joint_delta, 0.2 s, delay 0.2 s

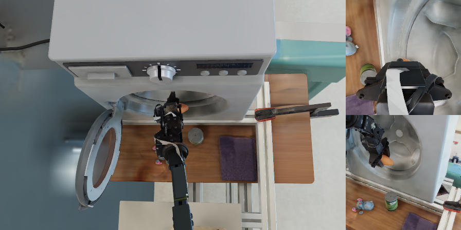R joints 12 9 28 6 29 -83, 347 80 161, 41 9 -91, 91 -2 41, 31. Camera 168 -4 927, 21 11 -97, 4 -99 -10

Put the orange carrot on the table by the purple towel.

R506460540485486518481
